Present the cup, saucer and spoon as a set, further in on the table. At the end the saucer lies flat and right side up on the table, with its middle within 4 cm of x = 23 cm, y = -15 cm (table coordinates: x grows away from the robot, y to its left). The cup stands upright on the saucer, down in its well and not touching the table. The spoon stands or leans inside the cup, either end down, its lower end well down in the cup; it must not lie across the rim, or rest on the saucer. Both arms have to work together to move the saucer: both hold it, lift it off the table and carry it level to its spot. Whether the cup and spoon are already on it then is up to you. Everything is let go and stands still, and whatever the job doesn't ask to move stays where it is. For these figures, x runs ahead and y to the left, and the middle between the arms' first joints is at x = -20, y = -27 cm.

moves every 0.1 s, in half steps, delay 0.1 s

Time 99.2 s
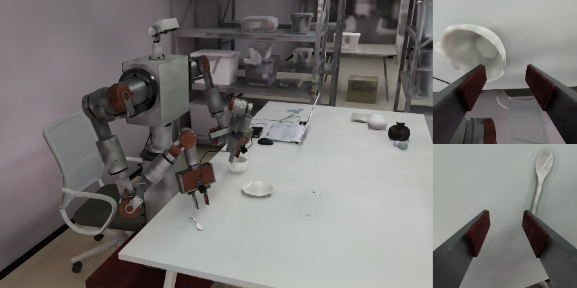C520 R484714637516597483412506452041e420694619 L525704748478593529443512419050e524681788

R455502463486512507505 Le539478526
R479502482493506505500
R494500496
hold
hold
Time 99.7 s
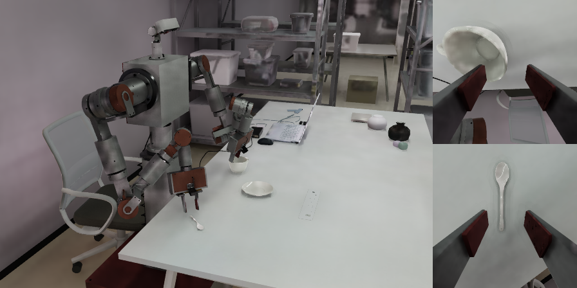C520 R478714632512596476410500457046e419694617 L526704748478593529442512419050e528679790

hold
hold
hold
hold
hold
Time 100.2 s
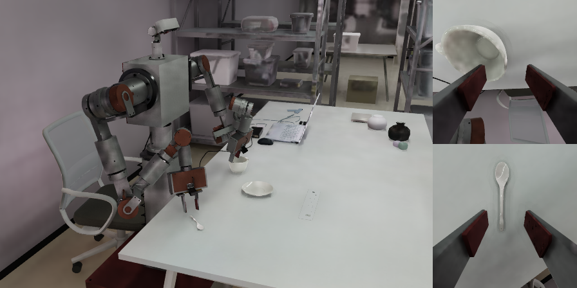C520 R478714632512596476410500457046e418694617 L526704748478593529442512419050e528679791

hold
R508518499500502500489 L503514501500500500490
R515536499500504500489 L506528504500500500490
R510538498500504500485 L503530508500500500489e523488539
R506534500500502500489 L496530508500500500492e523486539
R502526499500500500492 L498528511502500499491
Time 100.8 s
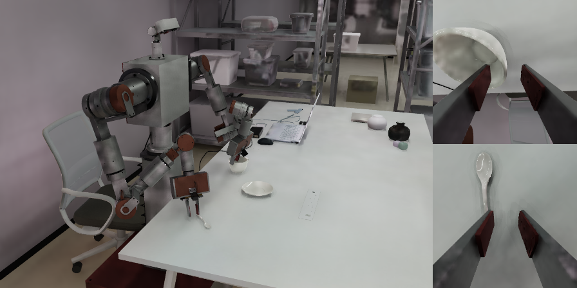C520 R480721632511596476409500459027e416694617 L526709749478593529442512419036e530678796

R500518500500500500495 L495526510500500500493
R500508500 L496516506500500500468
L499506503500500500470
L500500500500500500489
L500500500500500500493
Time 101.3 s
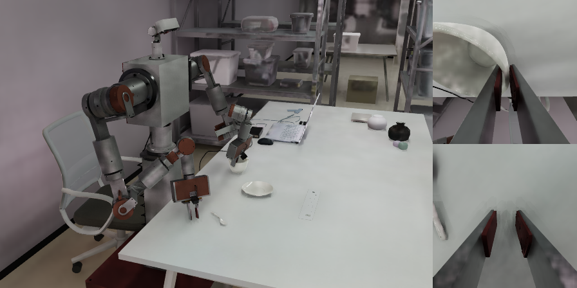C520 R480723632511596476409500459023e414695617 L525713750478593529443512419008e531678799

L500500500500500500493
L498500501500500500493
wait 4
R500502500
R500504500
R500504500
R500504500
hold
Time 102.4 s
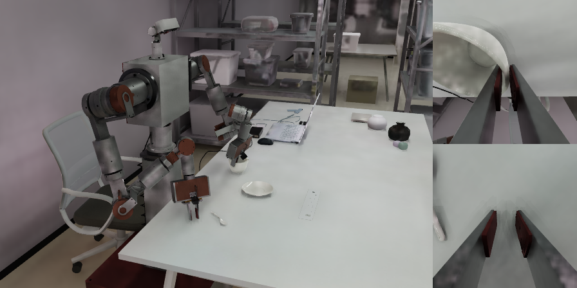C520 R481724632511596476409501459023e413695617 L525713750478593529443512419009e531678800

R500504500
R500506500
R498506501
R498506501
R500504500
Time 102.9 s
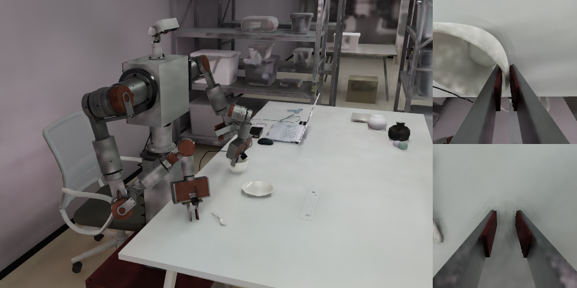C520 R480725632511596476409501459023e415694617 L525713750478593529443512419009e531678800

R500500500
hold
R500500500
R500498500
R499496498
hold
R515474507500500500505
R533452514500500500505
R569454532500498500514
R599464549500496500512
R591476545502496499511
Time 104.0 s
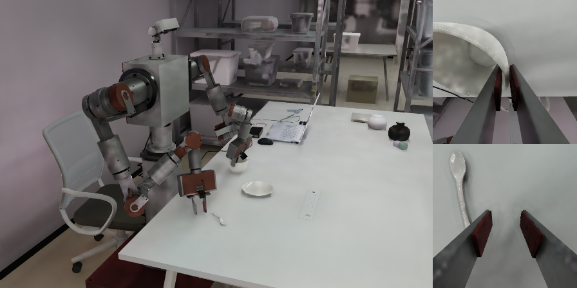C520 R493717638511596476409500459040e426692622 L525713750478593529443512419009e531678800

R571486538502496499506
R537494520
R511496507
R502500499
hold
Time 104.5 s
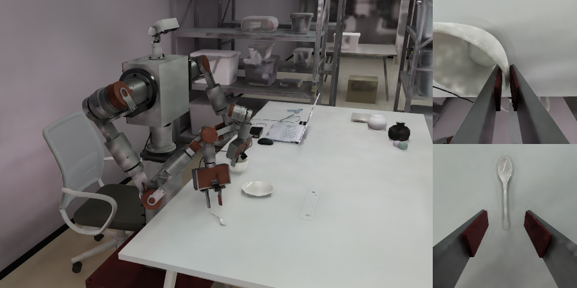C520 R502715643511597477410500457046e437689626 L525713750478593529443512419009e531678800

R504522492500498500484
R509544484500494500484
R505544485498496501485
R500534494500500500490
R500518500500500500495
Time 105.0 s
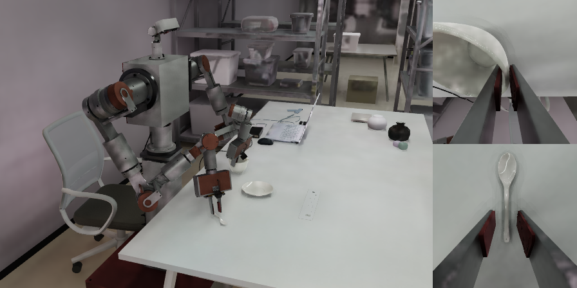C520 R503722641512596477411500455024e434690624 L525713750478593529443512419009e531678800

R500506500
hold
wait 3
R500504500
R500506500
R500504500
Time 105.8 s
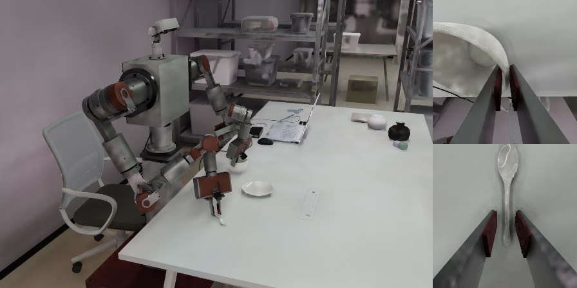C520 R503724641512596476411500455023e433691624 L525713750478593529443512419009e531678800

hold
R500504500
R500504500e503500486
R498506501e505500483
R499506498
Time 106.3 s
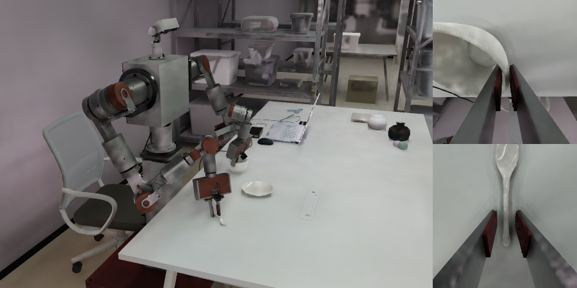C520 R503725641512597477411500455023e433691623 L525713750478593529443512419009e531678800

R500500500
R500500500
R500500500
R498498501
R497496499
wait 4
R500500500500500500478
R500500500500500500478
